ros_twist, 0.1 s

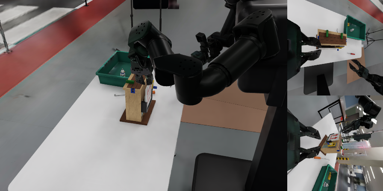R 295 -189 164, 64 69 -33, 70 -71 -12, 32. L 411 83 228, 0 -50 -87, -100 -3 1, 11. Camera 152 1109 837, 21 -82 -54, -97 -25 0

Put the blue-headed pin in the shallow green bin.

right_twist: {linear: {x: 0.085, y: 0.121, z: -0.032}, angular: {x: 0.39, y: 0.42, z: -1.08}}
right_gripper: {position: 0.032}
left_twist: {linear: {x: -0.009, y: 0.014, z: 0.055}, angular: {x: 0.00, y: 0.00, z: 0.00}}
left_gripper: {position: 0.012}
